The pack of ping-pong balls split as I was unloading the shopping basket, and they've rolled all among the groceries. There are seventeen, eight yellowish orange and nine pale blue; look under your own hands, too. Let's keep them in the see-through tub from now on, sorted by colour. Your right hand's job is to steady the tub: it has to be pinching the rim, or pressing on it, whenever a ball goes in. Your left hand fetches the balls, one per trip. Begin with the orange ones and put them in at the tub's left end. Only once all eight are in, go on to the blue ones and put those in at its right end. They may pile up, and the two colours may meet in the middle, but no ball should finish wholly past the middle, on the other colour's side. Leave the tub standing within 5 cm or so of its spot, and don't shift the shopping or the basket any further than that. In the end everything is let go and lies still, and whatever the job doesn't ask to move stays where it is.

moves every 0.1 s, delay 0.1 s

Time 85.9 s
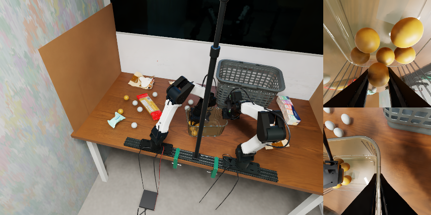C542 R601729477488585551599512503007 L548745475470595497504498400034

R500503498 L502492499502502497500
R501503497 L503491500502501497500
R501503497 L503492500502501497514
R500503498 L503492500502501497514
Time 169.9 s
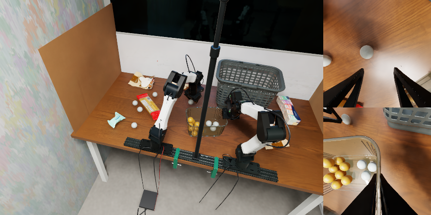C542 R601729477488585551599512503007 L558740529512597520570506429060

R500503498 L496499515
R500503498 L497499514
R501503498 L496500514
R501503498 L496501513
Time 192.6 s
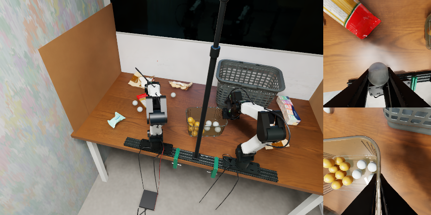C542 R601729477488585551599513503007 L494728476511599508593493463033

R500503498 L537481503505506492500
R501503498 L544479503505507491500
R501503498 L532481503504504492500
R500503498 L533481503504503492500
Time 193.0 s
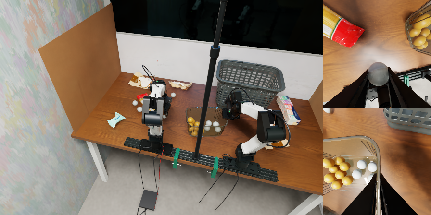C542 R601729477488585551599513503007 L505725476519598509587487453033

R500503498 L537481503504505491500
R500503498 L536482503504505492500
R501503498 L537482503504505491500
R501503498 L540483503504506491500
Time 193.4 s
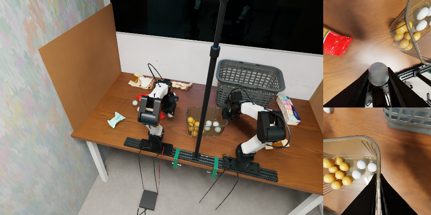C542 R601729477488585551599513503007 L515722476525596508583483447033

R500503498 L544482502503507490500
R500503498 L545482501502507490500
R500503498 L546483501502507490500
R501503498 L546483500502507490500
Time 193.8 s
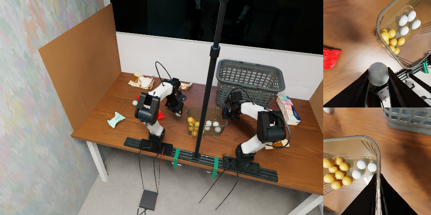C542 R601729477488585551599513503007 L529720475535593507574477436033

R501503498 L546484499502507490500
R500503498 L545484499502508490500
R500503498 L545485499501508490500
R500503498 L546486499501508490500
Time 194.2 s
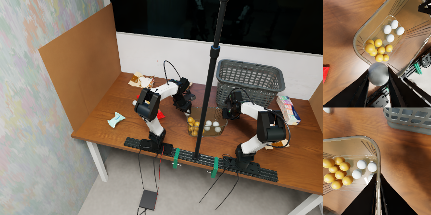C542 R601729477488585551599513503007 L543718475544590505564473428033

R501503498 L546488498501509489500
R501503498 L546490497501509490500
R501503498 L545494497501509490500
R500503498 L545496497501509491500
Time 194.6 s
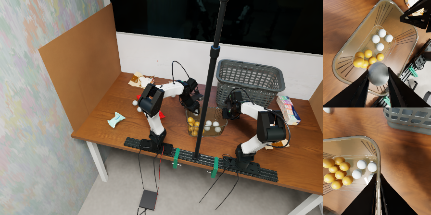C542 R601729477488585551599513503007 L557718475552585501553469421033

R500503498 L542502497500508492500
R500503498 L541507497500507492500
R501503498 L534515498500505493500
R501503498 L527523496499504495500
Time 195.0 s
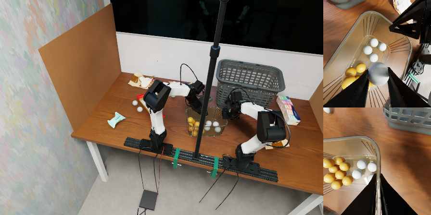C542 R601729477488585551599513503007 L571721475560580498542467415033

R500503498 L519532493497503498500
R500503498 L515535492496502500500
R500503498 L509523493497501501500
R501503498 L508519493
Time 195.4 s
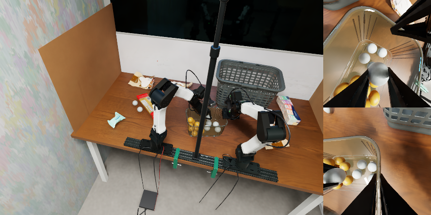C542 R601729477488585551599513503007 L577731475562578496537465414033

R501503498 L510516494
R500503498 L509516495
R500503498 L506516494
R500503498 L506513496
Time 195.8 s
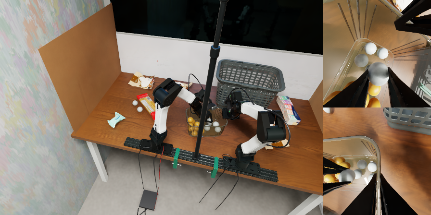C542 R601729477488585551599513503007 L580737474563578494536465414033

R501503498 L506512496
R501503498 L504510497
R500503498 L503509497
R500503498 L504509498
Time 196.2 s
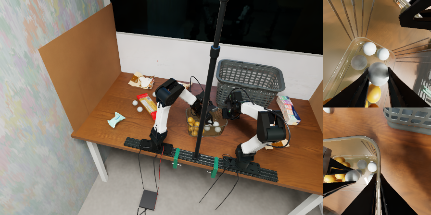C542 R601729477488585551599513503007 L582740473563578494536464414033

R500503498 L505510498
R501503498 L504510497
R501503498 L503507497
R501503498 L501504498
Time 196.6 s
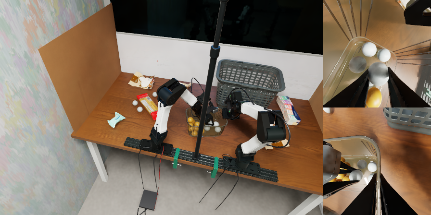C542 R601729477488585551599513503007 L583742473563578494536464414033

R500503498 L501502499
R500503498 L501502499
R500503498 L501502499500499501514
R501503498 L501503499500499501514
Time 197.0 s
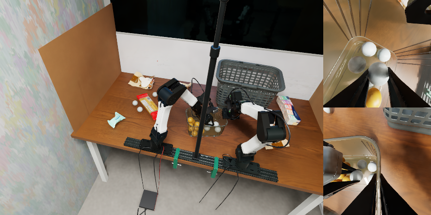C542 R601729477488585551599513503007 L583743473563578494536464414035

R501503498 L501503499500499501509
R500503498 L500502499
R500503498
R500503498
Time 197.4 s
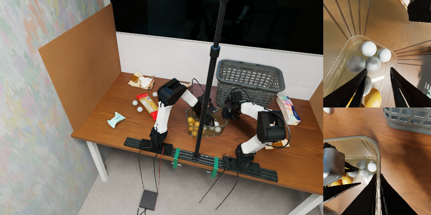C542 R601729477488585551599513503007 L583743473562578494537464414046

R501503498
R501503498
R500503498
R500503498
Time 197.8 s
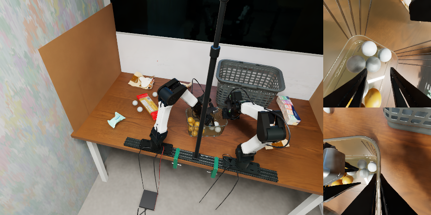C542 R601729477488585551599513503007 L583744473562578494537464414046

R500503498
R501503498
R501503498
R500503498
R500503498
R500503498 L492485503
R501503498 L483470506
R501503498 L474451514
R500503498 L473433525505500494500
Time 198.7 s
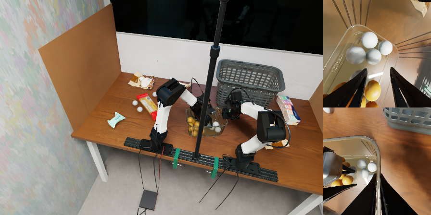C542 R601729477488585551599513503007 L577743471556582491541463417046

R500503498 L472428532509499494514
R501503498 L471429533511498496514
R501503498 L473444533511498498507
R500503498 L475456535511498499500
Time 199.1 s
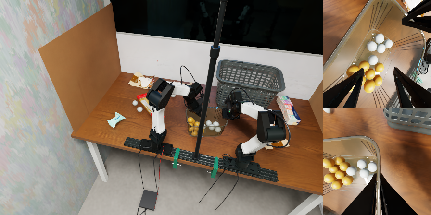C542 R601729477488585551599513503007 L565726479555583495546465419060

R500503498 L474466535511498501500
R500503498 L482474527510499500500
R501503498 L482478529510499500500
R501503498 L478481532509498502500
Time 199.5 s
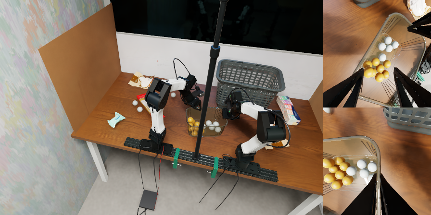C542 R601729477488585551599513503007 L557719487553585501550470419060

R500503498 L479483533509497502500
R500503498 L480489535509497503500
R500503498 L478496535507497504500
R501503498 L475499538507496505500
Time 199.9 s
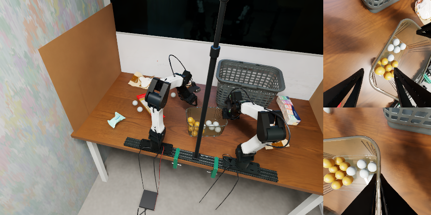C542 R601729477488585551599513503007 L551717496550586509555476420060

R501503498 L475500539507496505500
R501503498 L476500540507497505500
R500503498 L477501541507497505500
R500503498 L478501541508496505500
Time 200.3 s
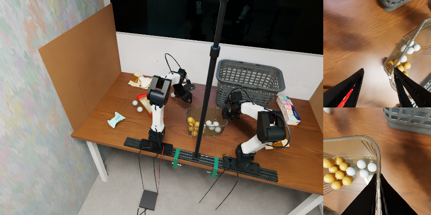C542 R601729477488585551599513503007 L543720507544589514561482423060

R500503498 L479502542508496506500
R501503498 L479502542508496506500
R501503498 L478503543508496506500
R500503498 L478504543507495506500
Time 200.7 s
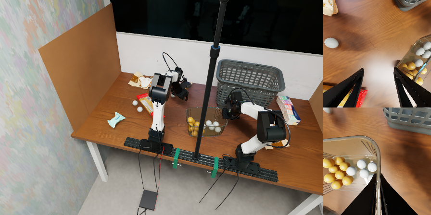C542 R601729477488585551599513503007 L538724517539590520565488425060

R500503498 L479505543507495506500
R500503498 L480506543507495506500
R501503498 L480506543507496505500
R501503498 L480507543506496505500
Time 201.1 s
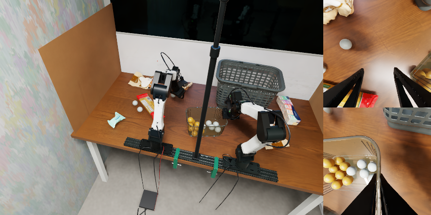C542 R601729477488585551599513503007 L532729530532591526570496429060

R500503498 L480507543505497504500
R500503498 L481508541505498503500
R500503498 L482507539505499503500
R501503498 L486502528504500502500
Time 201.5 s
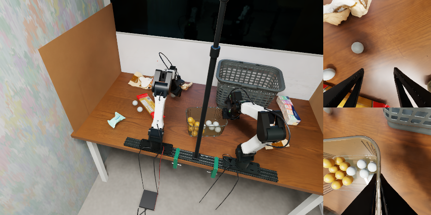C542 R601729477488585551599513503007 L527734542527591530573500432060

R501503498 L488501526503500501500
R501503498 L489500525504501501500
R500503498 L490500523503501500500
R500503498 L490502519
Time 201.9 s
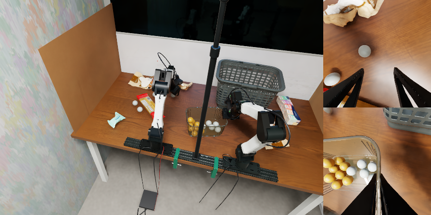C542 R601729477488585551599513503007 L525737548526592531573502432060

R500503498 L492500518
R501503498 L493499517
R501503498 L494498515
R500503498 L494498514
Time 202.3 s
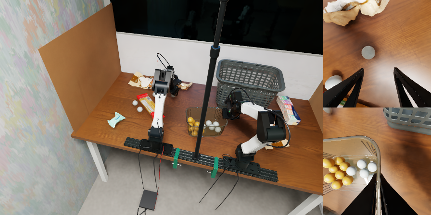C542 R601729477488585551599513503007 L523740551525592530573502432060

R500503498 L495499513503501499500
R500503498 L495500514503500499500
R501503498 L495500513
R501503498 L495498511
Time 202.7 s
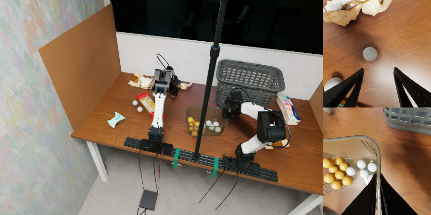C542 R601729477488585551599513503007 L523742553525592531573502432060

R500503498 L495495510
R500503498 L496493510503501499500
R500503498 L496493510503501499500
R501503498 L496493510503501499500
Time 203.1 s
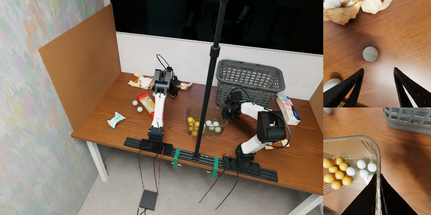C542 R601729477488585551599513503007 L522743553525592531573502432060

R501503498 L497495507
R500503498 L499497503
R500503498
R500503498
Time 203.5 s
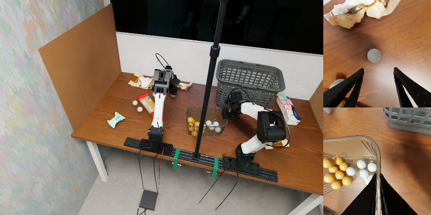C542 R601729477488585551599513503007 L521741555526591533573504432060

R501503498
R501503498
R500503498
R500503498
R500503498 L500507507
R501503498 L500514515
